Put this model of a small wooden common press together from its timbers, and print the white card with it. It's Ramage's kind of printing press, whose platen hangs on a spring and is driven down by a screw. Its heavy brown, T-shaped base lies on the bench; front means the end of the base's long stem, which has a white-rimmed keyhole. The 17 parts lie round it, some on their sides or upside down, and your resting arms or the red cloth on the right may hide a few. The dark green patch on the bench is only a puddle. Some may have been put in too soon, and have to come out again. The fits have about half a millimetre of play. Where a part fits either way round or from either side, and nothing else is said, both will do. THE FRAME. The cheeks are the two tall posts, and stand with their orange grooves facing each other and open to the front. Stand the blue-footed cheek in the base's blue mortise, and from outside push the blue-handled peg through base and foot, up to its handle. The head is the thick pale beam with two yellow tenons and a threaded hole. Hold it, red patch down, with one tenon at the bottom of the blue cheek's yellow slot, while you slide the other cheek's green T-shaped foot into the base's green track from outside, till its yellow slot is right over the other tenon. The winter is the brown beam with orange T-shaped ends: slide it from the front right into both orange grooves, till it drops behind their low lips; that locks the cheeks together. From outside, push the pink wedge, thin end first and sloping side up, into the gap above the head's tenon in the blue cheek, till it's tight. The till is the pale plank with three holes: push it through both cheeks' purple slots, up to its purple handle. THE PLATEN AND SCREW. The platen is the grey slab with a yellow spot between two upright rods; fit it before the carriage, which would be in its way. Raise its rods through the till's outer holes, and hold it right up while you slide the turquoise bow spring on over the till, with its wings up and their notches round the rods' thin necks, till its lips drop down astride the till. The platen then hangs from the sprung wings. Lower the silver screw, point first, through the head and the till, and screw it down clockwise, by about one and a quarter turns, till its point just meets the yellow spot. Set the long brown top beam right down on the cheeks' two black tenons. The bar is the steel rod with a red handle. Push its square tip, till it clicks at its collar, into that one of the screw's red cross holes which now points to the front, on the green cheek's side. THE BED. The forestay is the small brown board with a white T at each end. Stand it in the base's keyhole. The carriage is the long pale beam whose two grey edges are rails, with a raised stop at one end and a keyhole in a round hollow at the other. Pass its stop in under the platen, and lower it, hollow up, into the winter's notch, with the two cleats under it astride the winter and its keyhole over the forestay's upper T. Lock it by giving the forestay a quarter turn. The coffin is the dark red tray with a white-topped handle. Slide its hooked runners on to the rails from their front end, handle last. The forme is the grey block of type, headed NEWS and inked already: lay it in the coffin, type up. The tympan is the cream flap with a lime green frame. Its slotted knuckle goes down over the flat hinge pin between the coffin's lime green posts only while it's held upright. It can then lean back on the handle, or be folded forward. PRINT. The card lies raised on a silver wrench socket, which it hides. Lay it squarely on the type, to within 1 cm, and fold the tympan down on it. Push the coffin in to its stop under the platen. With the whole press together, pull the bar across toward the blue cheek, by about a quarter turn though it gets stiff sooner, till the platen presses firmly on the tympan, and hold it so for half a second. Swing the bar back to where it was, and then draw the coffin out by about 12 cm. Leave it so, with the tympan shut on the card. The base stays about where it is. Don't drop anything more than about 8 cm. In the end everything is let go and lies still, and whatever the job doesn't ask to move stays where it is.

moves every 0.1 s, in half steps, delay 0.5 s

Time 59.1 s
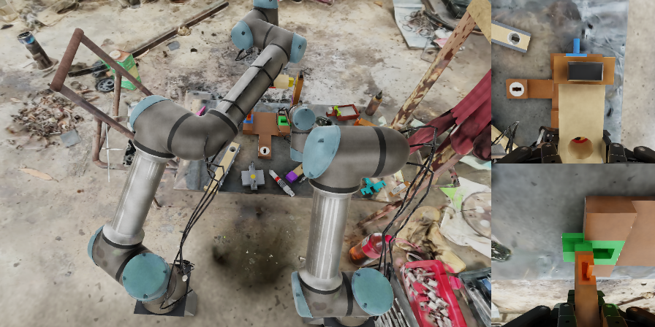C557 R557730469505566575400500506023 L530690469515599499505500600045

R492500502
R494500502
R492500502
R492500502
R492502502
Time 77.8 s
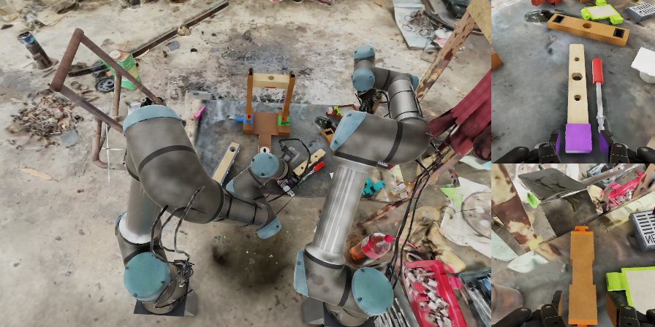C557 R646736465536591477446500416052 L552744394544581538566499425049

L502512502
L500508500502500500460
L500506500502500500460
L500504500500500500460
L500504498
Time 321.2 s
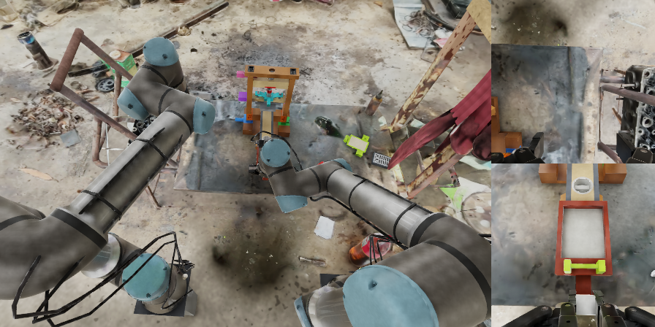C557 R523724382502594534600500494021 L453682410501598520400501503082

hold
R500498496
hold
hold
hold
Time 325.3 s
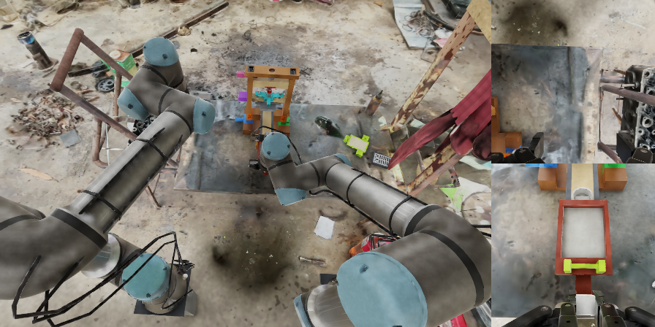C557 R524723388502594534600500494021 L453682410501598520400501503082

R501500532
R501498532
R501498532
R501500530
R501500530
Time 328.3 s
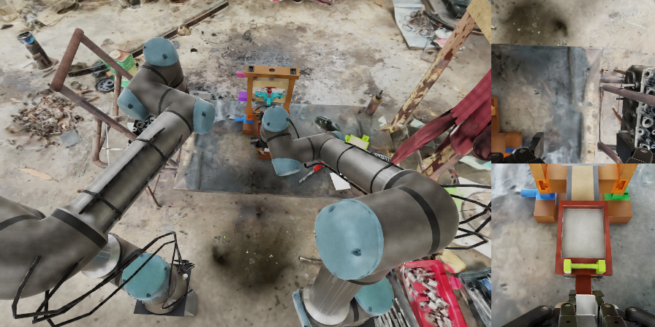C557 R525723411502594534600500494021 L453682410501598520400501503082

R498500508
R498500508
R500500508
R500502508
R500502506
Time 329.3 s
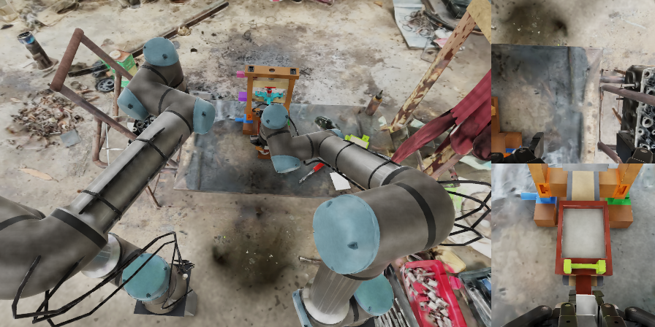C557 R525723414502594534600500495021 L453682410501598520400501503082

hold
R500500498500500500516
R500500498500500500516
R500500498500500500516
R500500498500500500516
R500500498500500500516
hold
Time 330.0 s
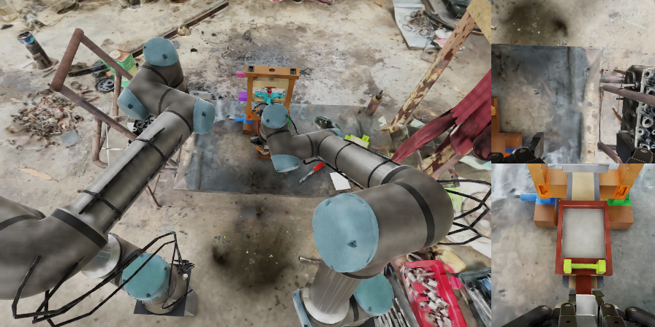C557 R525723414502594534600500495021 L453682410501598520400501503082

hold
hold
hold
hold
hold
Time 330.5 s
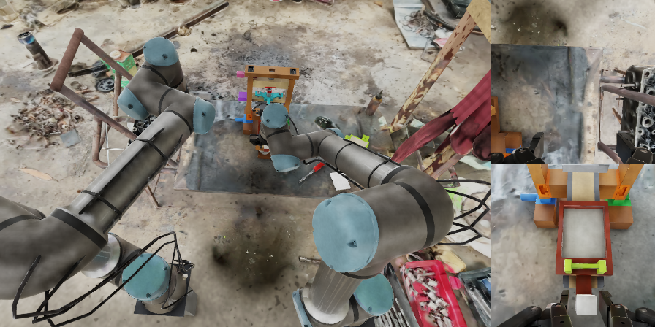C557 R525723414502594534600500495037 L453682410501598520400501503082

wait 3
R498470490
R497442480
R501432476498514502540
R503430478498526504540
R511440481498550508540
R519450487500572510540
R532460495501592512534
R542468500503606514519
R554476506505614514500
R562484507509618514500
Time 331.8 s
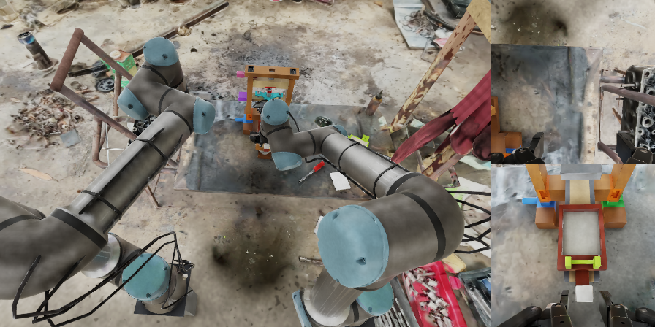C557 R525715411503594534599501488044 L453682410501598520400501503082

R573490511511620514500
R579498514513622513500
R585506518515622511500
R591510520517622511500
R597514520520622509500
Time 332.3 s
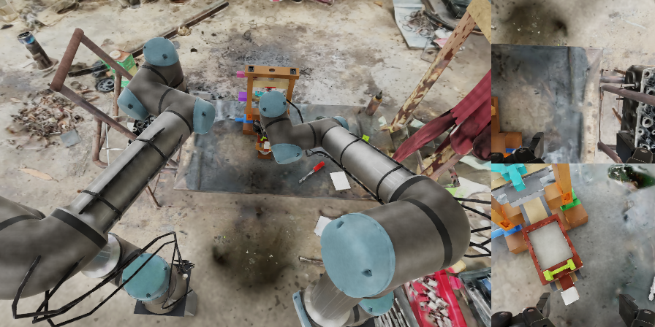C557 R531710411513594530580508441078 L453682410501598520400501503082

R601516521522620507500
R605520521524620505500
R607522523526620505500
R611526523528620503500
R615528523530620503500
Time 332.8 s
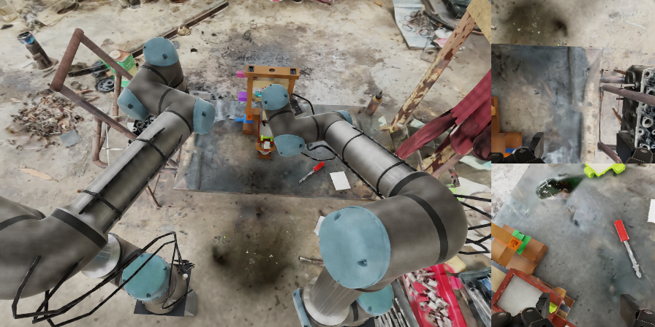C557 R543710413525594525528518406078 L453682410501598520400501503082

R617532523532620501500
R621532522534618498500
R623534520538618496500
R625536520540616494500
R627538520542616492500
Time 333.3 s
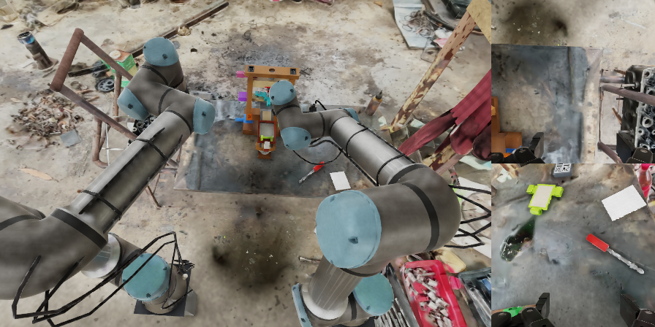C557 R559713416536591518467530411078 L453682410501598520400501503082

R629538520544616490500
R631540520545614488500
R631540518545614486500
R633542516547612484500
R633542514549610482500
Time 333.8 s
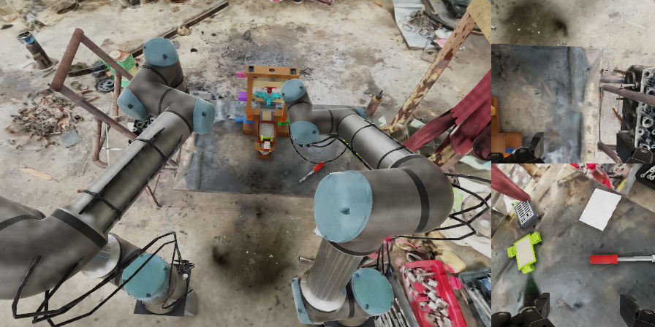C557 R577718419546588509424545453078 L453682410501598520400501503082

R635544512551610480500
R635544510553608478500
R635544508555608475500
R634544506557606473500
R634546504559604471500
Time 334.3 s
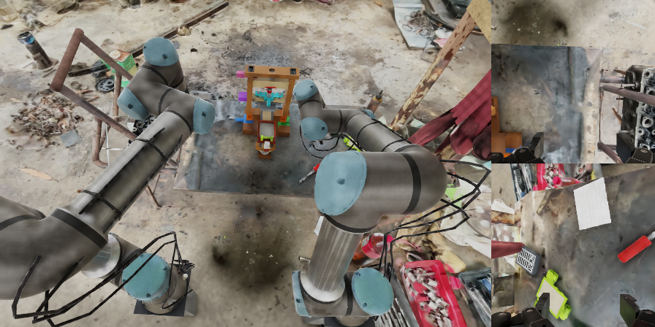C557 R597723422555584500417554515078 L453682410501598520400501503082

R634546502561604467500
R632548498560602465500
R630548494562600463500
R624550490562598461500
R620550487562596461500
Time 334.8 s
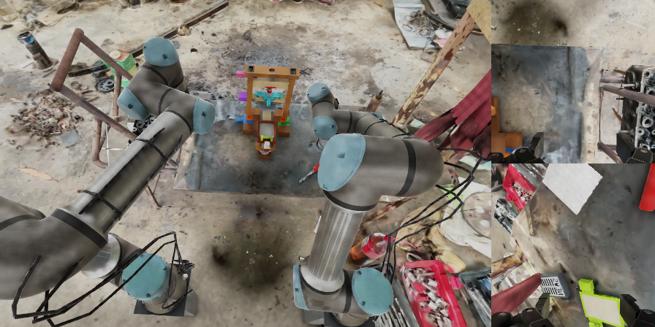C557 R617730423562578490449550570078 L453682410501598520400501503082

R605550483558586461500
R593548482554578463500
R565536485539556472500
R544526490525536483500
R524516495514520489500
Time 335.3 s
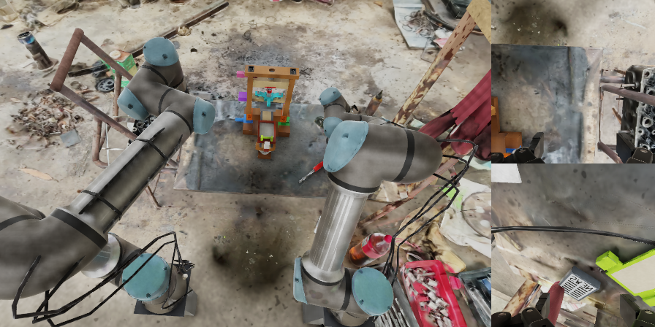C557 R636736422567571479502526597078 L453682410501598520400501503082

R514510497506510496500
R508506500
R504504500
hold
hold
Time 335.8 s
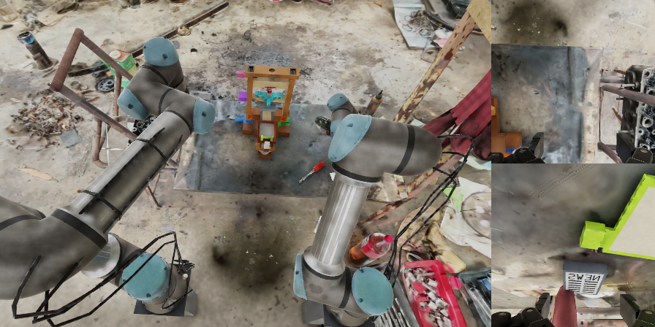C557 R647742420570566472535502594078 L453682410501598520400501503082

hold
hold
hold
hold
R516514493
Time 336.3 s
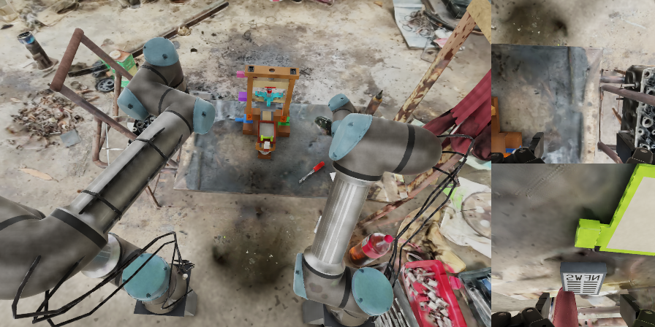C557 R648743420570566472538500593078 L453682410501598520400501503082

R531530487
R545542482
R553550478
R549546480
R541540482
R531530485
R522522489
R514514491
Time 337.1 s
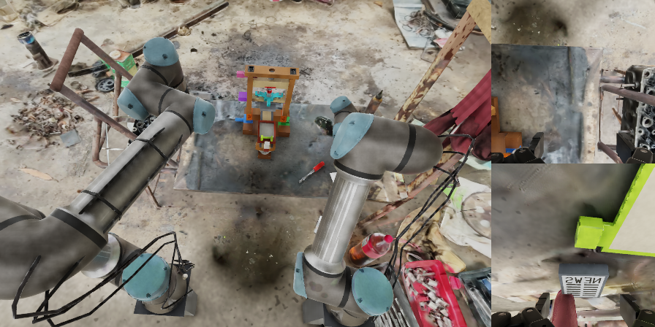C557 R651746419570566472537501593078 L453682410501598520400501503082

R508508496
R504504498500500498460
R502502498500500498460
R500502498500500500460
hold
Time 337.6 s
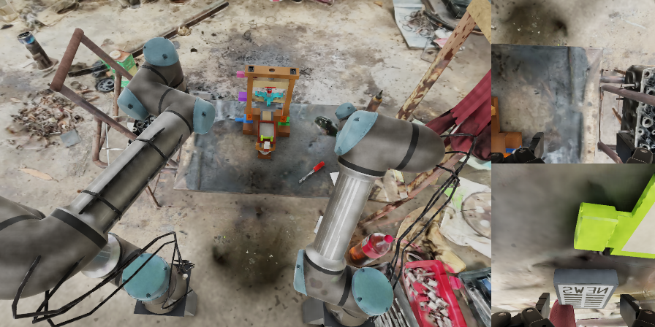C557 R657751417570566472537501593078 L453682410501598520400501503082

R500502498502500500460
R500502500502500500460
R500502500500500500460
R498502500500500500460
hold
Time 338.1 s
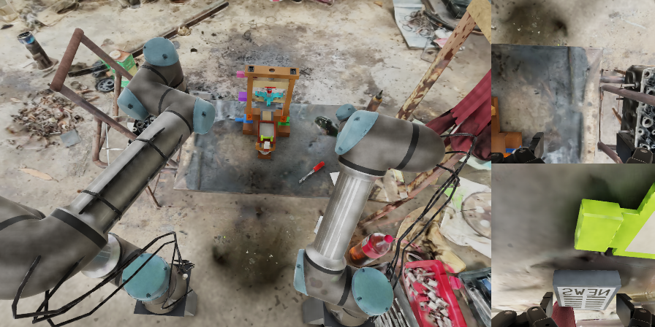C557 R657751416570565472537500593060 L453682410501598520400501503082

hold
hold
hold
hold
hold
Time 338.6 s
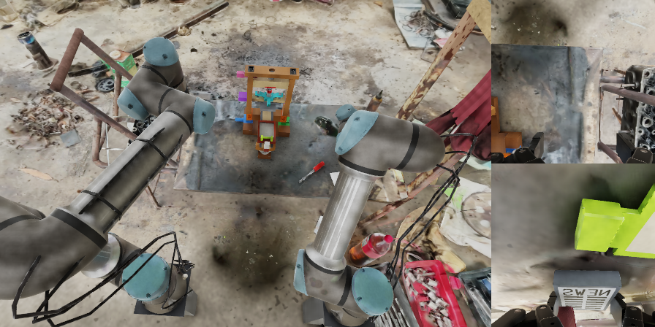C557 R657751416571565472537500593060 L453682410501598520400501503082

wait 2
R488496503
R478490507
R455476514500498502490
R433460523500496504490
R407430530500478510490
R385404535503460516490
R360390540503442522490
R342382541501428526490
R324386546501420526490
R312392549501414524490
R302404553503410520490
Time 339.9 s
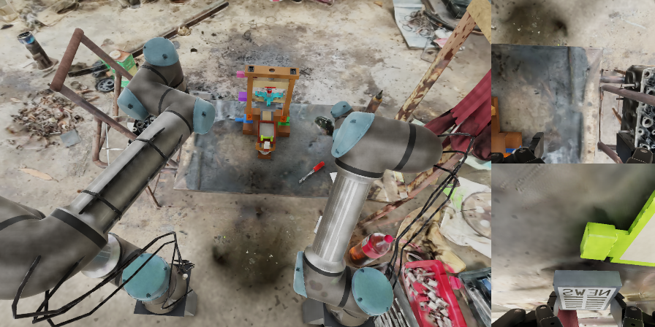C557 R648746419570567475533501594060 L453682410501598520400501503082

R294416555505408518490
R288428556505406514490
R284438556506404510490
R282448554508404506490
R278456554510402504490
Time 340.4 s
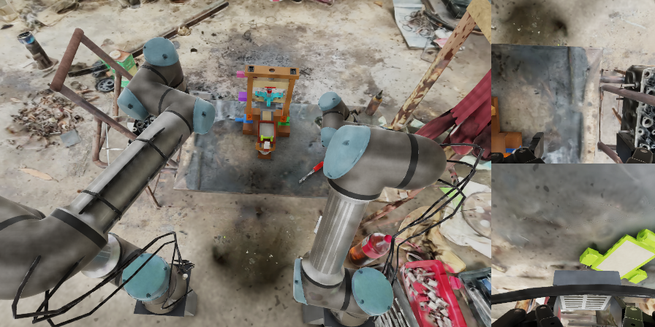C557 R623730426565576502494503600060 L453682410501598520400501503082

R276464550512400499490
R274470548514400497490
R274476542516398491490
R272480539520396489490
R275486526523396485490
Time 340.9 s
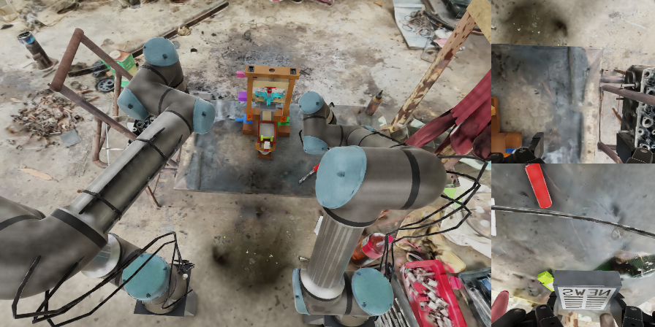C557 R591721434551579533447498585060 L453682410501598520400501503082

R277488518525396483490
R300490501523414483490
R321490486521430485490
R367502478516454489490
R405512474510472494490
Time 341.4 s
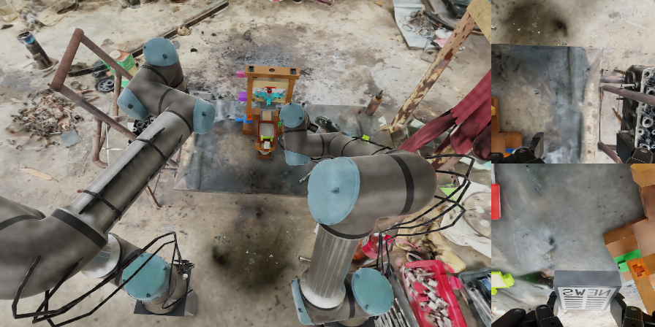C557 R558718441527574561411496546060 L453682410501598520400501503082

R441514479506486498490
R465510486502494500490
R482506493
R492502496
R496500498
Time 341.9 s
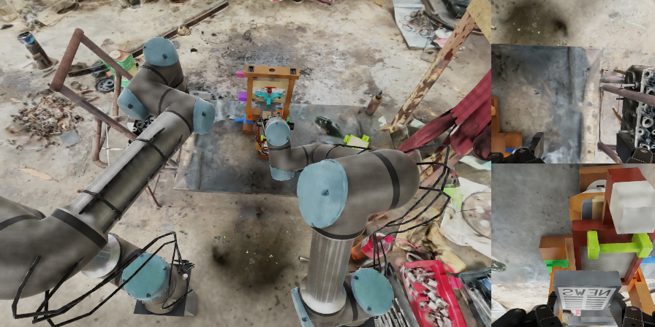C557 R531717441507566575400500509060 L453682410501598520400501503082

hold
hold
hold
hold
hold
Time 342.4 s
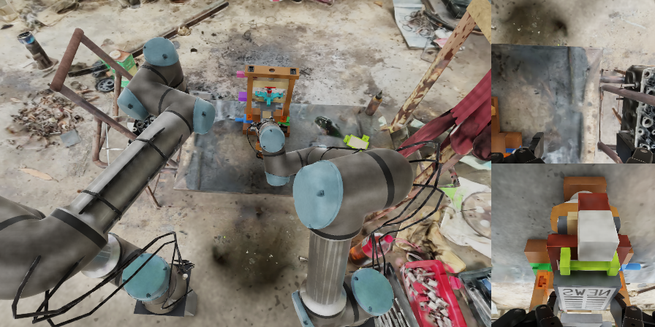C557 R527719439505565576400500506060 L453682410501598520400501503082

R500504502
R500508504500500498490
R500510504
R500512504
R500508504
R500506504
R500504502
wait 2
R500502502
R500504502
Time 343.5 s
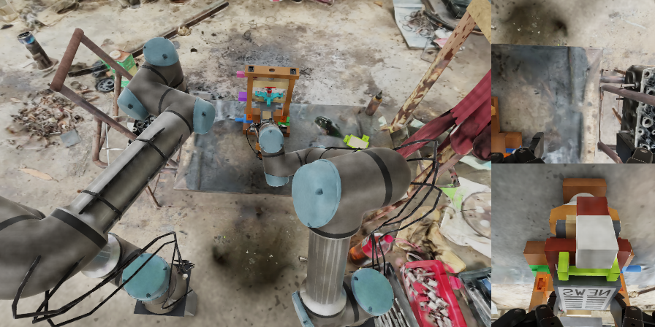C557 R527720439505565576400501506060 L453682410501598520400501503082

R500506502
R500506502
R500508500
R502508500
R502508500
R502508500
R502508500
R502506498
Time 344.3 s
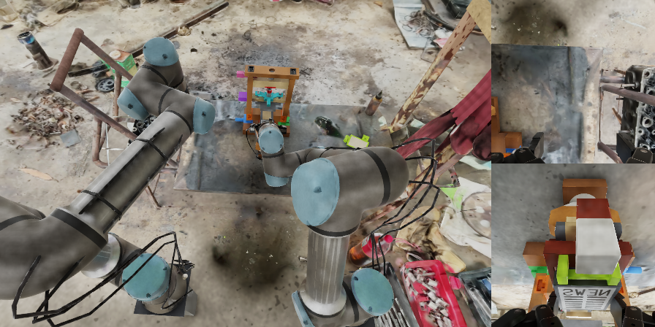C557 R527721439505565576400501506060 L453682410501598520400501503082

R502506498
R500500500
hold
hold
hold
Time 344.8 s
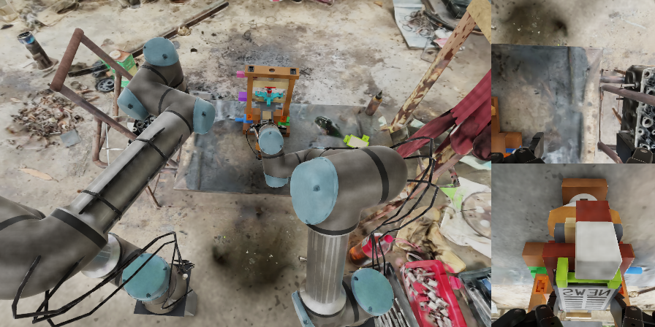C557 R527722440505565576400501506060 L453682410501598520400501503082

R500496502
R500496500
R500496500
hold
hold
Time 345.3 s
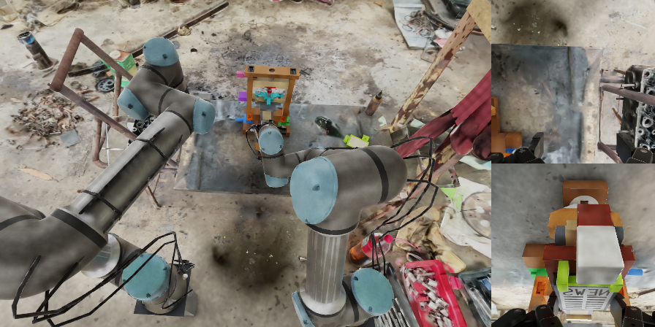C557 R527723440505565576400501506060 L453682410501598520400501503082

hold
hold
hold
hold
R500502500
R500504500
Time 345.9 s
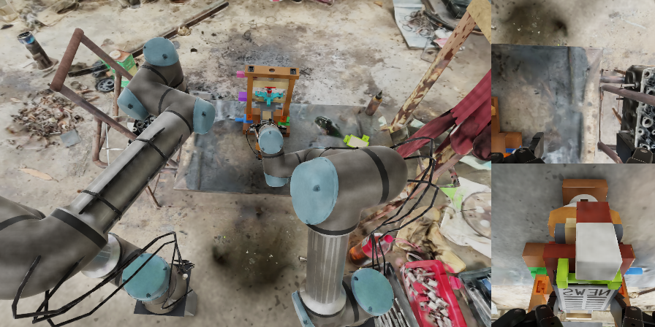C557 R527722440505565576400501506060 L453682410501598520400501503082

R500506500
R502506500
R502508500
R502510500
R502508500
R500506500
R500506500
R500504500
R500504500
hold
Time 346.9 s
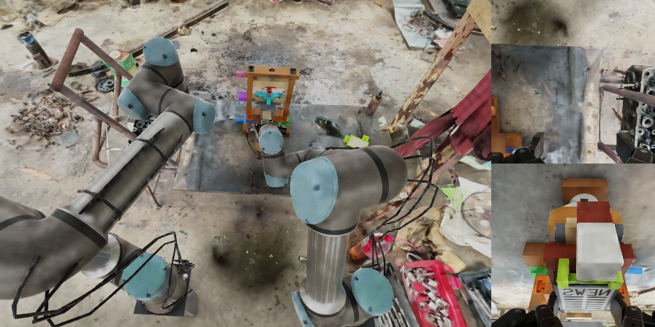C557 R527722440505565576400501506060 L453682410501598520400501503082

hold
hold
hold
hold
R500500500500500500514
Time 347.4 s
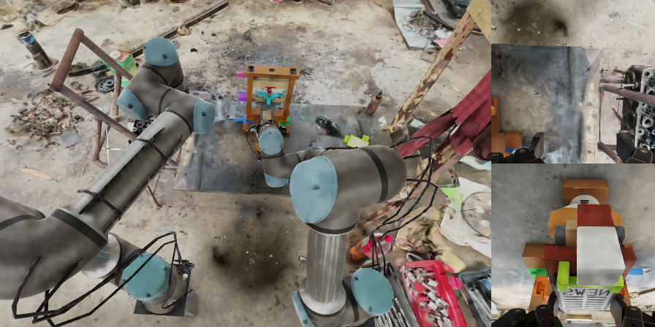C557 R527723440505565576400501506060 L453682410501598520400501503082

R500500500500500500514
R500500500500500500514
R500500500500500500514
R500500500500500500514
hold
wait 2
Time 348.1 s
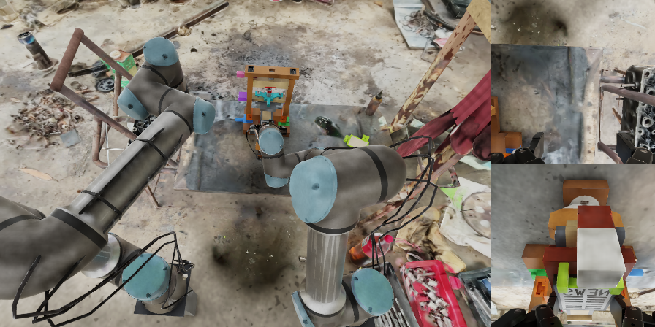C557 R527723440505565576400501506060 L453682410501598520400501503082

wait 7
R499472488500500500511
R501444476500500500511
R518434465496498500511
R534434454494498500511
R577458438476494499506
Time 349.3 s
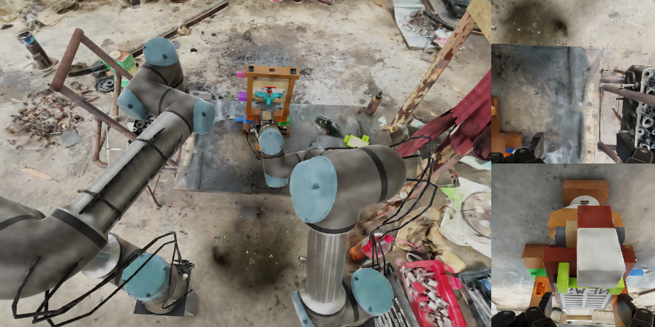C557 R527723440505565576400501506073 L453682410501598520400501503082

R613480423460490498500
R648506405444488499500
R671524392434484499500
R685538381428484499500
R692546375426482499500
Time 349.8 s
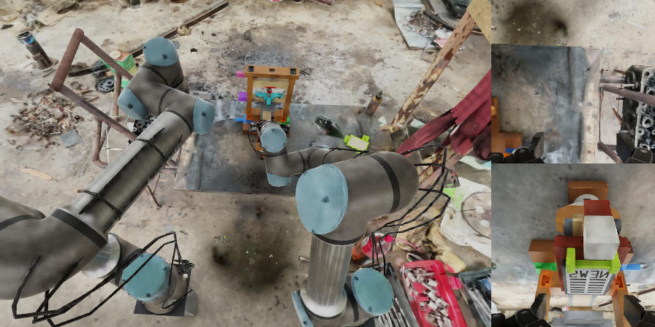C557 R530716436505567574400501505084 L453682410501598520400501503082

R694550371426484499500
R694552369428484499500
R692552365428484499500
R690548365430484499500
R676546372442486499500
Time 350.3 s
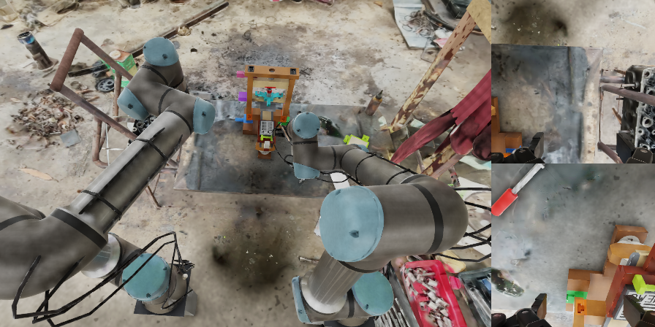C557 R554718421502587550400503497084 L453682410501598520400501503082

R665542378454488500500
R630548400470492499500
R598554421482496501500
R564544447490498500500
R537530468
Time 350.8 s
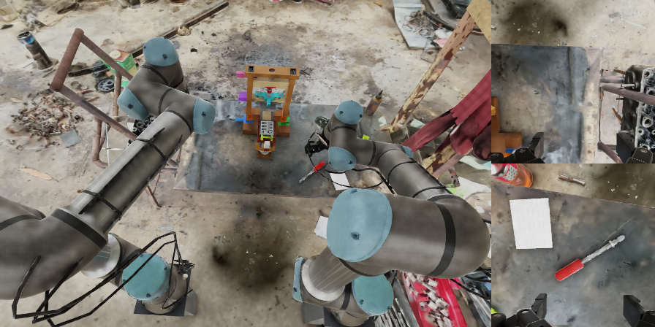C557 R584727402500599514401502488084 L453682410501598520400501503082

R519518483
R510510492
R504506496
R502502498
hold
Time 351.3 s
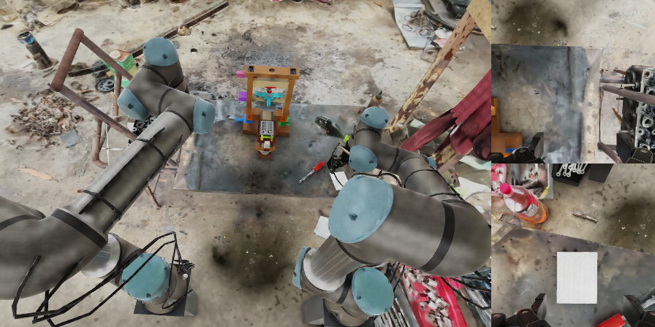C557 R600733389500600501401500485084 L453682410501598520400501503082

hold
hold
R498524498
R498548498
R498564498
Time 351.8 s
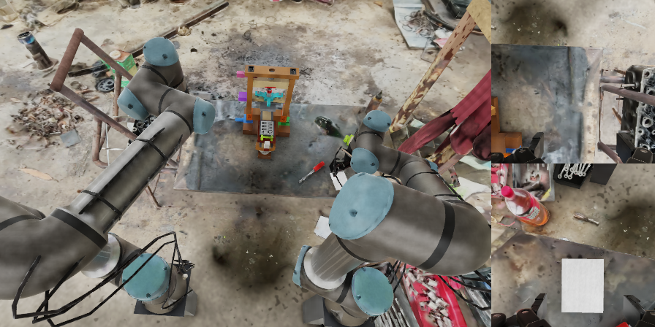C557 R601735388500600501401500485084 L453682410501598520400501503082

R498574500
R498568500
R498558500
R498544500
R500530500
R500518500
R500510500
R500506500500500500460
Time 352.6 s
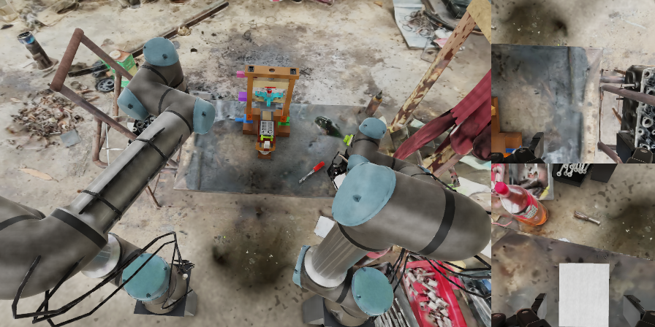C557 R601744388500600501401500485084 L453682410501598520400501503082

R500502500500500500460
R500502502500500500460
R500500502
R500500500500500500460
R500498500500500500460
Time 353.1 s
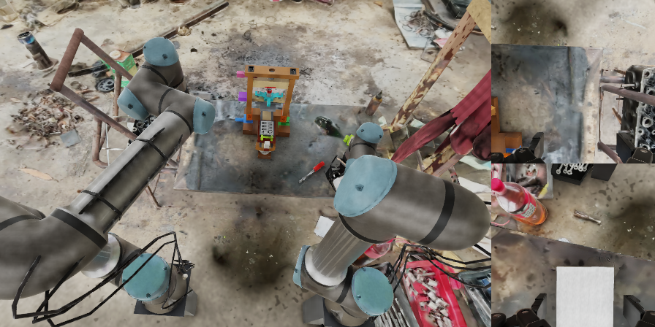C557 R601748388500600501401500485084 L453682410501598520400501503082

R500498500500500500460
R500498500500500500460
hold
hold
hold
